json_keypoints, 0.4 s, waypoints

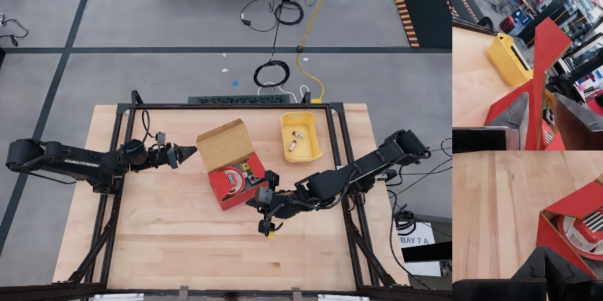R -106 -61 202, 12 74 -67, 99 -16 0, 0. L 78 124 198, 31 -94 -11, -55 -27 79, 20. Camera -299 -2 1032, 41 2 -91, 0 -100 -2
{"right": {"points": [-120.2, -148.9, 282.2, -115.9, -58.9, 202.3, -96.2, -62.1, 202.3]}, "left": {"points": [40.8, 237.5, 211.6, 66.8, 118.7, 213.9, 88.7, 129.5, 182.7]}}

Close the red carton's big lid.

{"right": {"points": [-120.3, -148.9, 282.2, -115.9, -58.9, 202.3, -96.1, -62.2, 202.2]}, "left": {"points": [47.6, 213.0, 210.3, 78.1, 96.6, 204.9, 89.3, 102.0, 189.2]}}
